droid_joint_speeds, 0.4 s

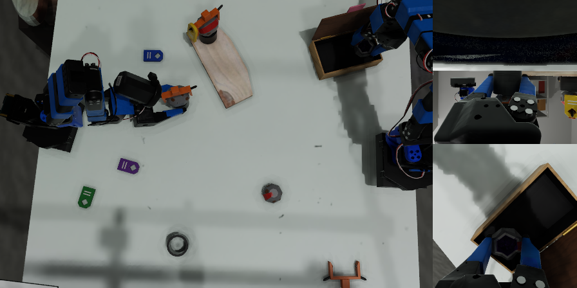R joints 81 28 -1 65 56, 222 -258 47, -5 -1 -100, 40 91 -3, 35. L joints -24 37 71 -83 93, 71 102 18, 26 -87 -41, 96 29 -1, 37. Camera -118 1 722, 16 2 -99, 12 -99 0

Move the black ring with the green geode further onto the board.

[-0.01, -0.10, -0.09, 0.19, -0.01, 1.00, -0.01, -1.04, 0.30, 0.68, 0.01, 0.76]
